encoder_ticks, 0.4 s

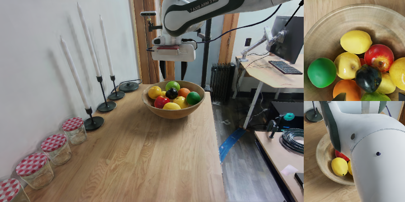R joints -22 16 -11 -91 3 108 -65, 547 -348 188, 0 0 -100, 97 -26 0, 82. Camera 511 412 503, 18 -84 -51, -98 -15 -9
1793,2226,1922,1014,2083,3282,1305,82

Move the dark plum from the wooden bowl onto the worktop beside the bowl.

1798,2236,1925,991,2084,3313,1307,82
